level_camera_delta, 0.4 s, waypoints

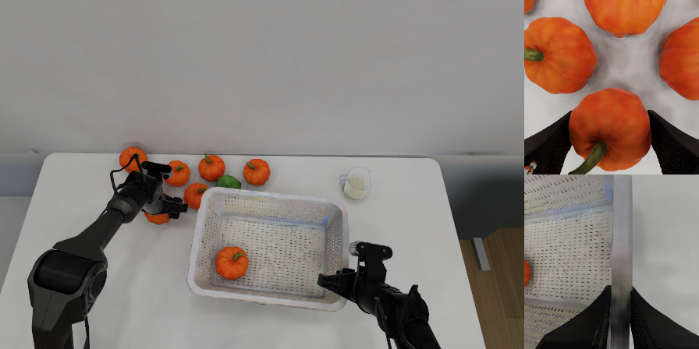R 184 824 226, -21 84 50, 95 29 -10, 14. L -254 956 440, -6 97 22, 99 9 -14, 73. Camera 1002, 1 87 50, 100 -2 0

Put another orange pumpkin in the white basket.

R500500500500500500486 L533345480526523497459
